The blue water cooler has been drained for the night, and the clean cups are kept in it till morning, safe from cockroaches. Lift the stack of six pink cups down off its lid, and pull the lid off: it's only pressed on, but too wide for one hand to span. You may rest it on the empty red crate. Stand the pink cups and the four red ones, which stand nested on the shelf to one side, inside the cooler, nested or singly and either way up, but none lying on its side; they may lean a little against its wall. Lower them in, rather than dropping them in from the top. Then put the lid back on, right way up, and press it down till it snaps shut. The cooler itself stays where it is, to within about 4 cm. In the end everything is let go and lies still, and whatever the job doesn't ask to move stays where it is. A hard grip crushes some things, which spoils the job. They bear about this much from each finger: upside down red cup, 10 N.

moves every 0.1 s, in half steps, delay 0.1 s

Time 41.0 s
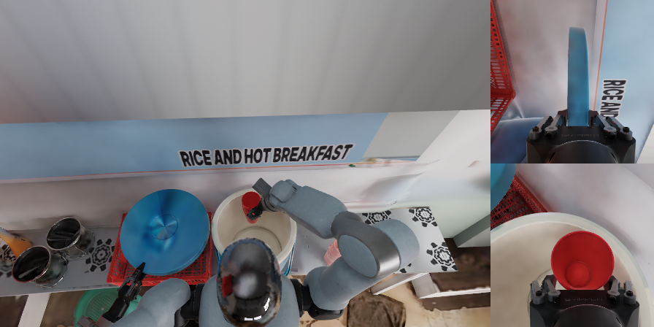C556 R504769368470591528566498575071e565638294 L409751311539500592499400500032e398666226

R503608490496518494500e496526612
R505606490496516494500e519540627
R493600486494512500500
R499592490496506500500
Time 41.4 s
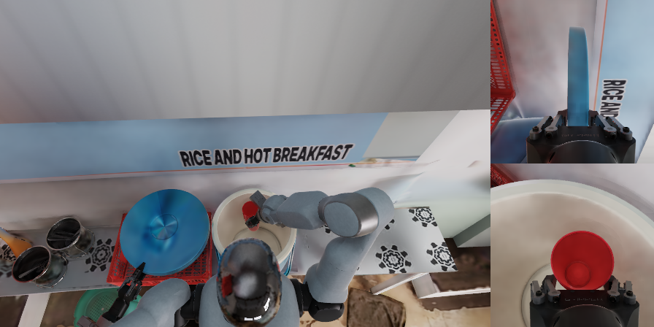C556 R504790368476592531575497566071e563645315 L409751311539500592499400500032e398666226

R503586490e520562607
R508584492e542574610
R497582490
R500580494
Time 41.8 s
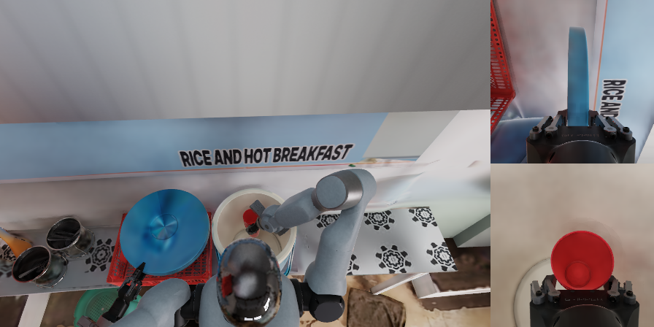C556 R505807366476592530575497566071e564657335 L409751311539500592499400500032e398666226

R506580496e526586581
R506562496e548584569
R496544494
R496528500
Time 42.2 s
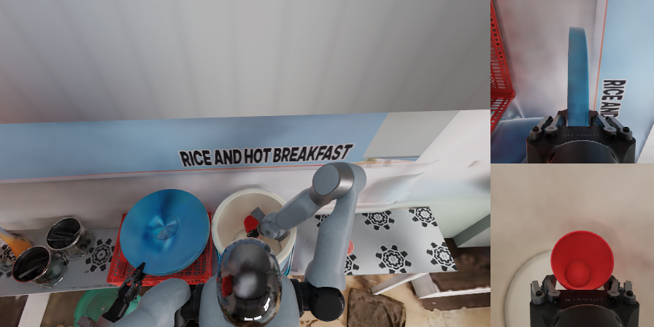C556 R506819366477593530575497567071e567669347 L409751311539500592499400500032e398666226

R500520502e541546524
R502510502e543536516
R496502500
hold
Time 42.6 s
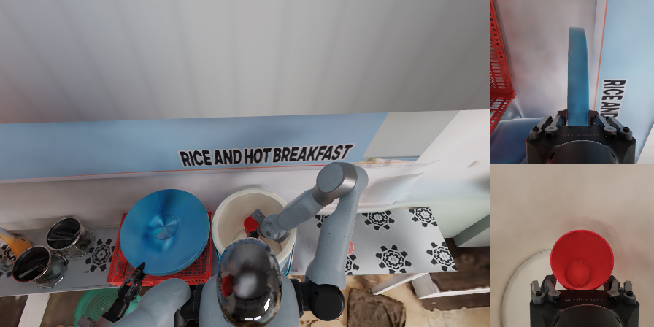C556 R506822366477593530575497566071e572675351 L409751311539500592499400500032e398666226

hold
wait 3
R498500500500500500514
R498500500500500500514
R500500502500500500511
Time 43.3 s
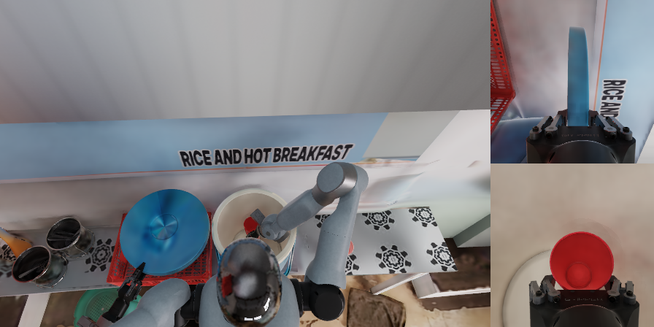C556 R506822366477593529575498566082e572676351 L409751311539500592499400500032e398666226

hold
hold
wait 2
R506478492
R513458487
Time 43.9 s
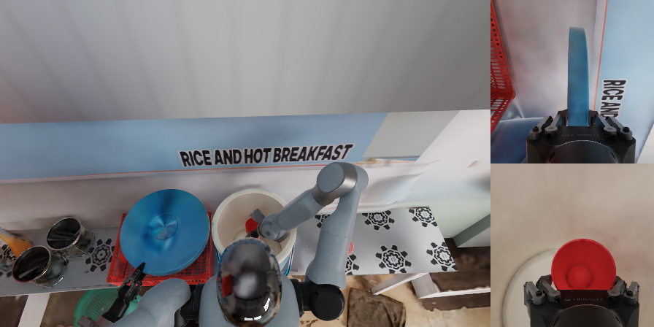C556 R506821366477593529575497566084e574674349 L409751311539500592499400500032e398666226

R513442481e558472459
R513436479e567474451
R507422482502496502500
R505410488504492504500
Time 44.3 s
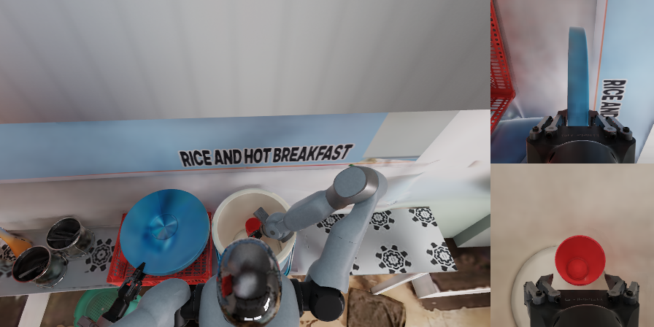C556 R510808361477593529574497567084e585667338 L409751311539500592499400500032e398666226

R496390496506486506505
R492376502506482508506
R489368509507480510508e584480384
R489368511507480510505e576492390
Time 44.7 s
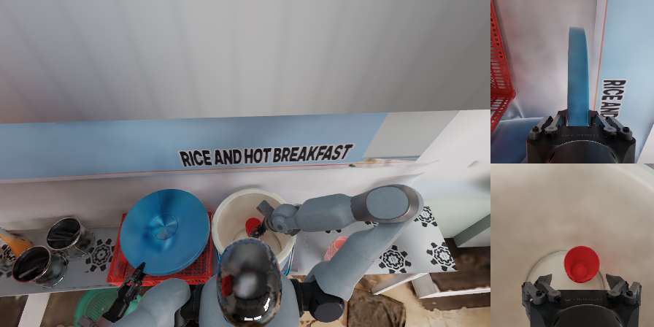C556 R509785360469591527565499576090e598659318 L409751311539500592499400500032e398666226

R489366511507482510507
R489366513508482508505
R499378510508482508507e527492405
R512388507507486510505e494466384
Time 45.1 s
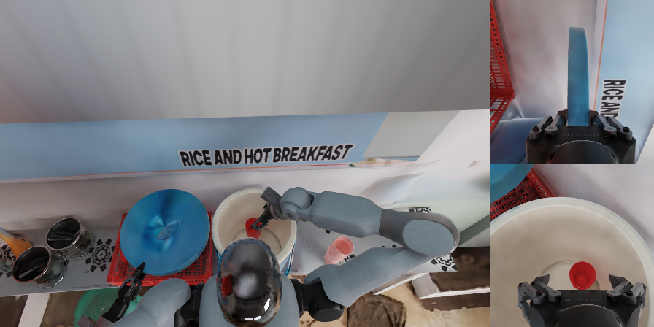C556 R507759360459588523552501586098e609659297 L409751311539500592499400500032e398666226

R552422497508496506500
R579450490508500504500
R598478471502504504500e523526367
R612494468502508504500e519538359
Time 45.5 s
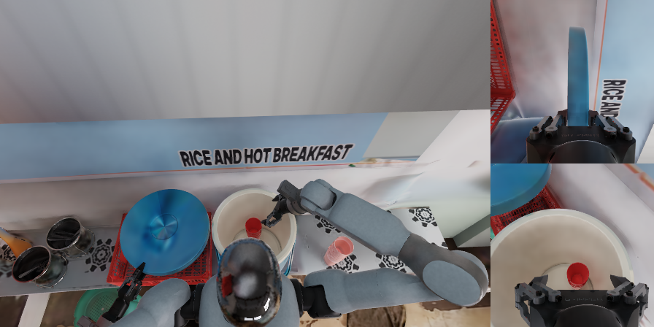C556 R521748357456586525549500587100e613661273 L409751311539500592499400500032e398666226

R620500466504510504500
R616500462502510504500
R612500462502508506500e493558375
R616500466504510506500e460534380
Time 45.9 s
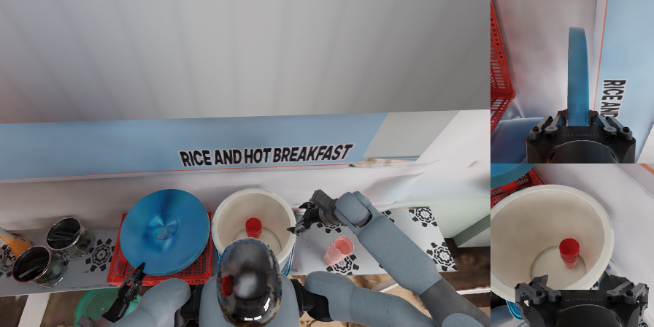C556 R543749350456585528553500585100e616671250 L409751311539500592499400500032e398666226

R622500466502512504500
R622498466502512504500
R620500468504512504500e437498435
R618506468504512504500e442490451
